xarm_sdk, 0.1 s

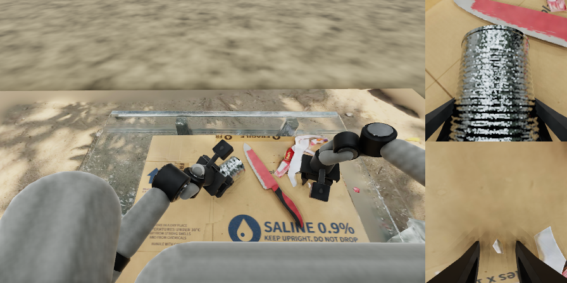R 432 -244 13, 1 -1 -100, 34 94 -1, 35. L 443 33 38, 47 -54 -70, -75 -66 0, 70. Base. Camera 63 58 586, 69 1 -72, 1 -100 -1
right.set_servo_cartesian([431.9, -243.8, 12.8, -179.6, 0.6, 160.0])
right.set_gripper_position(335)
left.set_servo_cartesian([443.3, 33.3, 37.8, 180.0, -45.8, -48.7])
left.set_gripper_position(662)
base.move(0.0, 0.0, 0.0)

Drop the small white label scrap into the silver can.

right.set_servo_cartesian([431.5, -243.8, 11.5, -179.5, 0.6, 160.2])
right.set_gripper_position(341)
left.set_servo_cartesian([439.6, 33.6, 49.9, 181.8, -42.9, -51.7])
left.set_gripper_position(278)
base.move(-0.1, -0.2, 0.0)
